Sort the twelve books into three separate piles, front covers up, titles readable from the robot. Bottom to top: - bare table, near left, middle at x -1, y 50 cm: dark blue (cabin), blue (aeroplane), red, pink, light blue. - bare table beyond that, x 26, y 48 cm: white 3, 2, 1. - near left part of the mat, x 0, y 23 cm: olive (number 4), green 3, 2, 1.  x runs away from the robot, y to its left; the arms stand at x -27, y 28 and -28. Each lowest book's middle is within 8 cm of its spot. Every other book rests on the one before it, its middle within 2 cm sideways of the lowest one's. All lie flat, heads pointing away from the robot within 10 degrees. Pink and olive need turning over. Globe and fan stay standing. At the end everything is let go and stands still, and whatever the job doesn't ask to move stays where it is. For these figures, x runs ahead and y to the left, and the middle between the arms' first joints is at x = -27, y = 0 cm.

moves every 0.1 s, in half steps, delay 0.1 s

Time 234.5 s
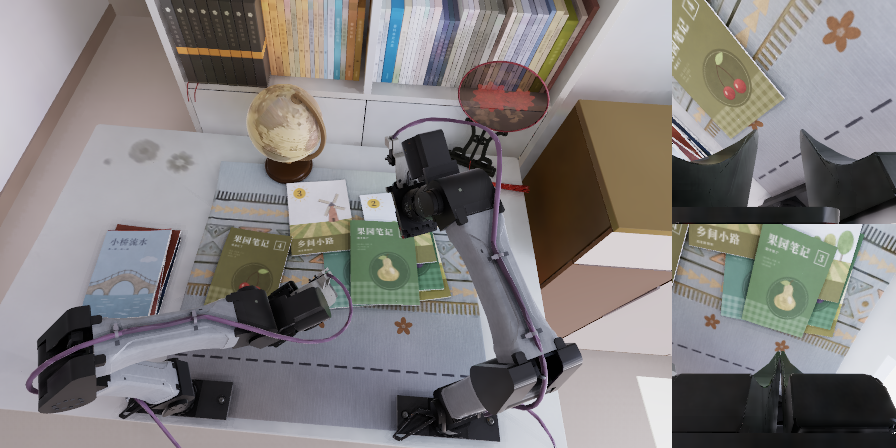C560 R535674352485588544595501531000 L474719321509589545561530427041

L589490537466478460500
L589490549466480458505
L588490557469484456505
L566490541475490466500
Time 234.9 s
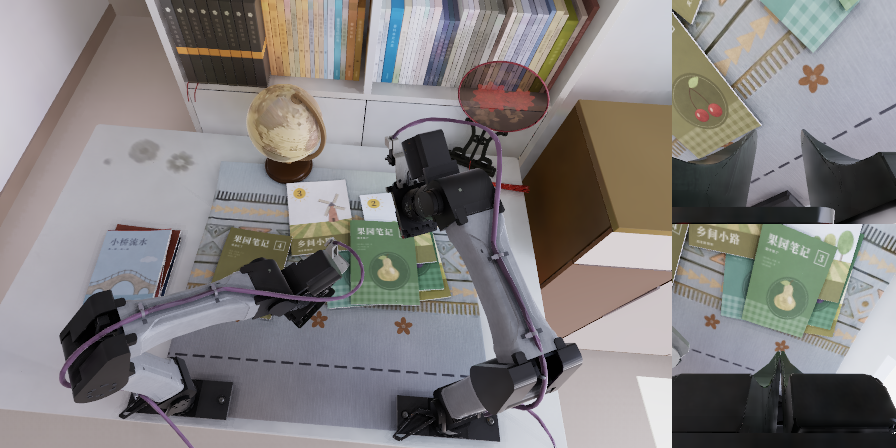C560 R535674352485588544595501531000 L485718328521592533574508433045

L564488545475492466500
L566486555474490463500
L557484550481492468500
R505528507496494499500 L550486541481492470500
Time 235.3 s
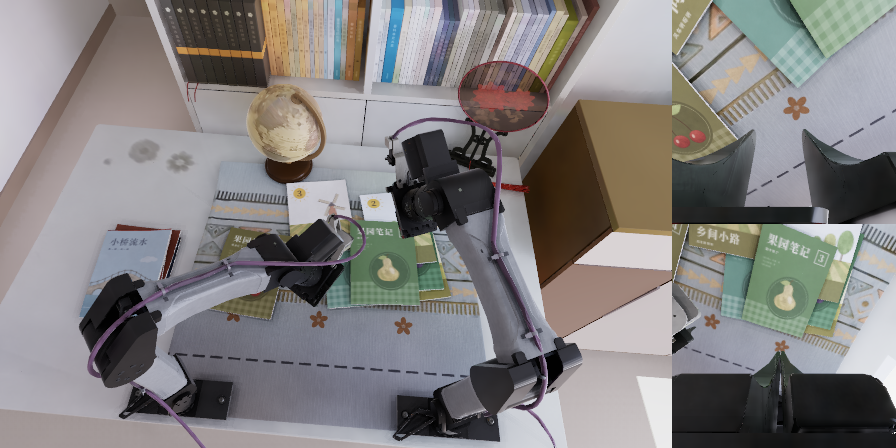C560 R535674352485588544595501531000 L492719336531592525578491438045

R510556516494488499500 L548484538481492468500
R511570518492484497500 L550484551481490467500
R517574519492480497500 L545486550481488467500
R519576521492478497500 L543486548479488466500
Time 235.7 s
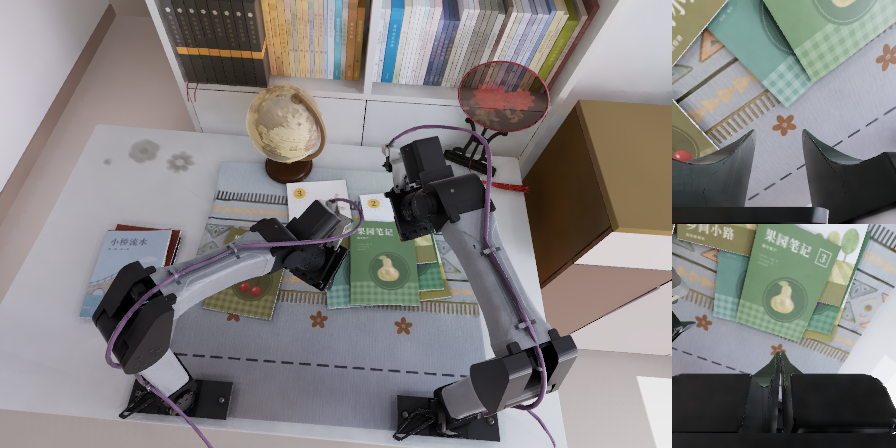C560 R536684355484590541593500535000 L497718341541589520579476444045

R519572519490478498500 L542484543479488468500
R521574520490476498500 L540482543479488468500
R523576522492476499500 L538482543477488466500
R521572520494476499500 L534480542479488468500
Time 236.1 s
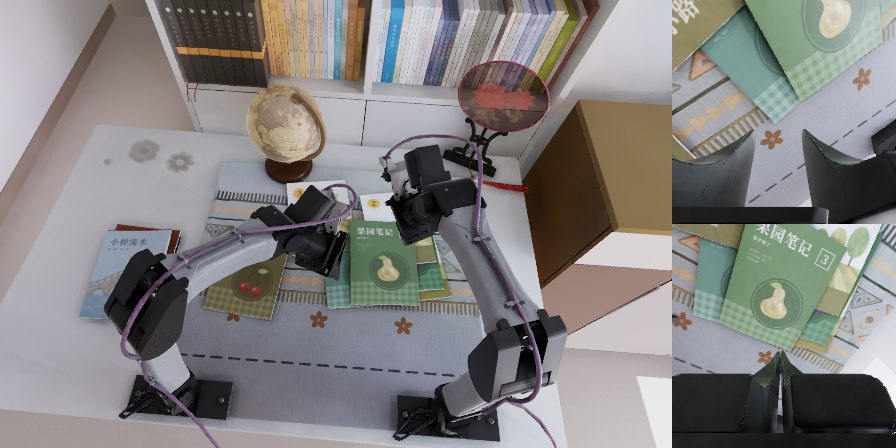C560 R539697358482592535590501543000 L501718346550585514580461453045

R523572518492476499500 L532482542477488468500
R527574519492476499500 L532480542477488468500
R527570519494478499500 L528480541477488470500
R528570515494478497500 L524480538476488472500
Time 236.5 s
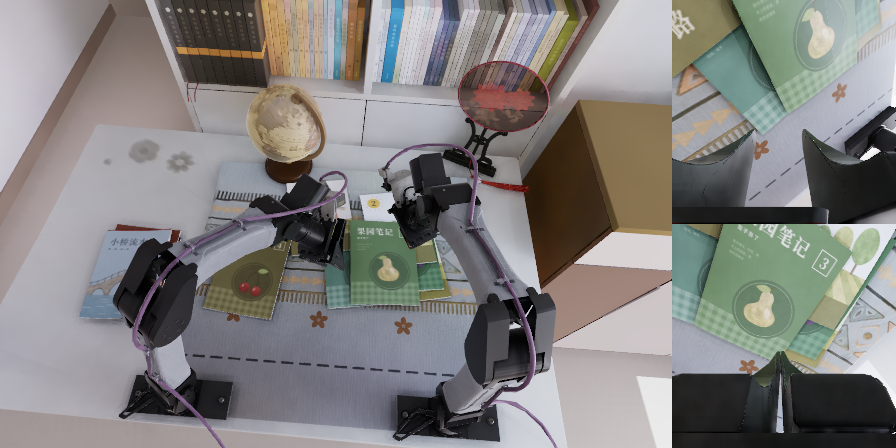C560 R544710362481594529586501551000 L504718351558581509578448465045

R526562514494478499500 L522480536478490472500
R524554514496480499500 L519480533482490473500
R522546512496482499500 L517482531483492477500
R515530509498486502500 L514482527487494482500
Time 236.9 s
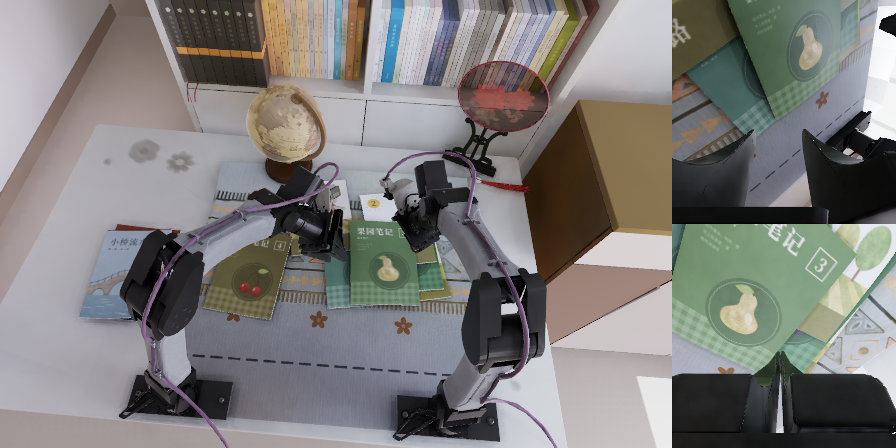C560 R548719364481595525581501558000 L505717354565576506575438475045

R507516505500490502500 L513484533483494479500
R503508505502494502500 L510482536480492476500
R502504502 L510482540478490474500
R502504500 L509482532485492479500
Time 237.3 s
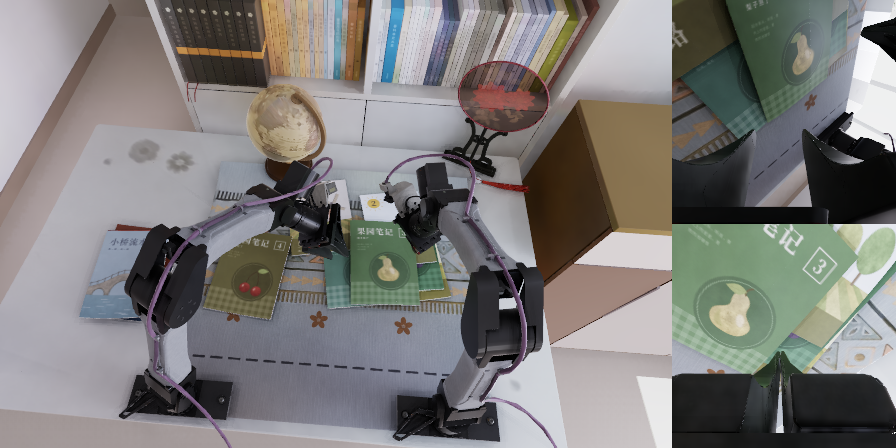C560 R548721364481595524580501560000 L506717357570572502571431487045

L510482528485494479500
L509480530485494479500
L506482535482494477500
L502484537481492479500
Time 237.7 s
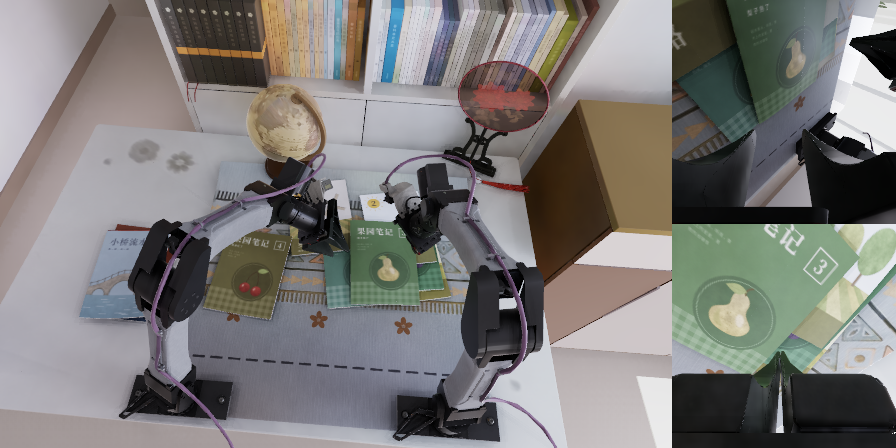C560 R549721364480595524579501561000 L506716359573568499568427494045

L503482529487496482500
L506482523492498485500
L509480520498500486500
L507484521500500488500
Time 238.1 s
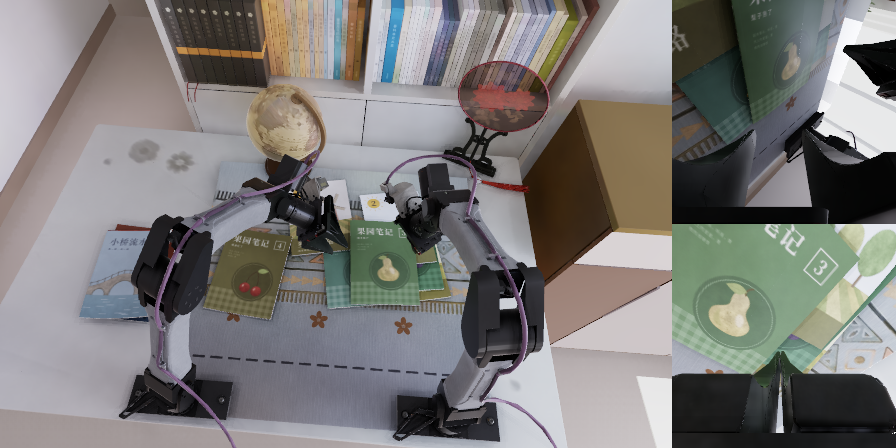C560 R549721364479595524579502561000 L506716360576565498565424500045

L505486519500500490500
L503488519499502492500
L501490516499502492500
L500494510
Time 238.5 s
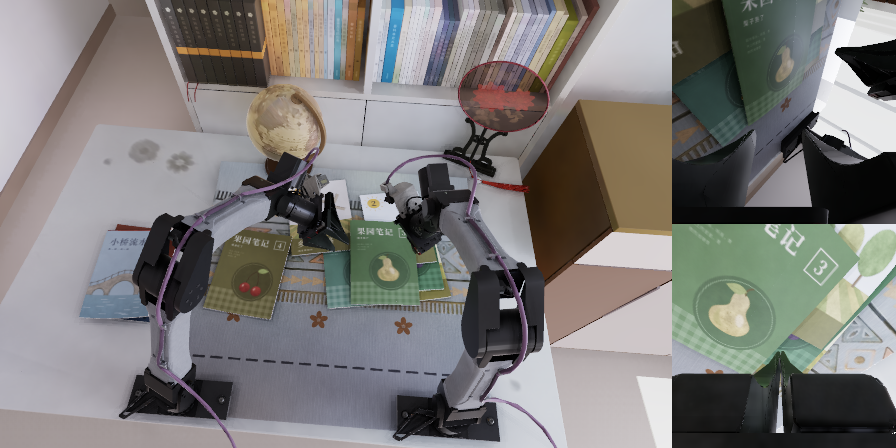C560 R549721364479595524579502561000 L507714362578562497562422501045

hold
hold
hold
hold
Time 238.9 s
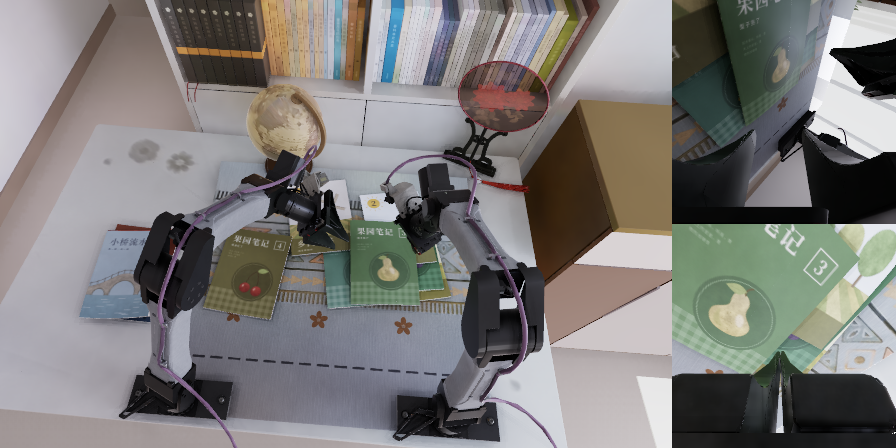C560 R549721364479595524579502561000 L507714363579561497561421501045

hold
hold
R500522500 L507530497503500494500
R500544498 L515558494502498486500
